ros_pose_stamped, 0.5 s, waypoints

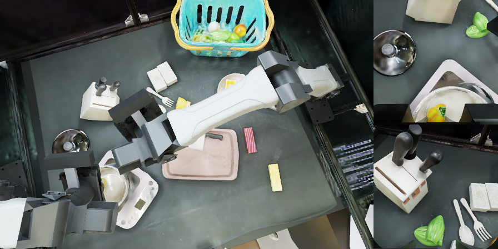R 72 59 65, 76 20 -62, 25 -97 0, 62. L -58 226 69, 46 -11 -88, -25 -97 -1, 19. Camera -116 -4 723, 21 -8 -97, -34 -94 0
right_pose: {position: {x: 0.0724, y: 0.0592, z: 0.0654}, orientation: {x: -0.894, y: -0.112, z: -0.431, w: 0.056}}
right_gripper: {position: 0.0624}
left_pose: {position: {x: -0.0583, y: 0.2263, z: 0.0695}, orientation: {x: 0.961, y: -0.125, z: 0.244, w: 0.027}}
left_gripper: {position: 0.0192}

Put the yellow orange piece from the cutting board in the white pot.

right_pose: {position: {x: 0.0915, y: 0.0631, z: 0.0478}, orientation: {x: -0.896, y: -0.115, z: -0.426, w: 0.053}}
right_gripper: {position: 0.0623}
left_pose: {position: {x: -0.0583, y: 0.2262, z: 0.0696}, orientation: {x: 0.961, y: -0.125, z: 0.244, w: 0.027}}
left_gripper: {position: 0.0301}
